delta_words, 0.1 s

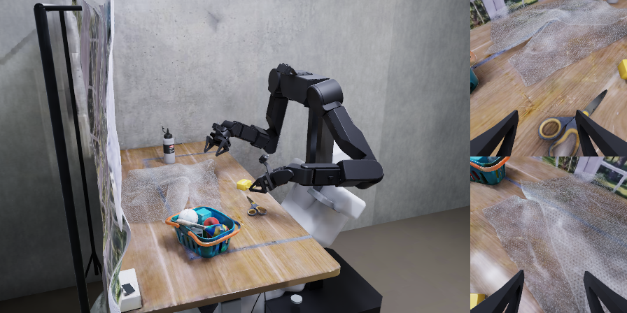R -113 663 1877, -50 54 -67, -83 -8 56, 66. L 81 697 1552, -80 51 32, 42 8 90, 65. Camera 824, 0 34 94, 100 0 0

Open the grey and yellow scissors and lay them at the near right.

R right 13 down 3 near 18 tipaway 4 ccw 8 tipright 1 close 9 L right 22 down 8 near 14 tipnear 2 cw 8 tipright 3 close 9
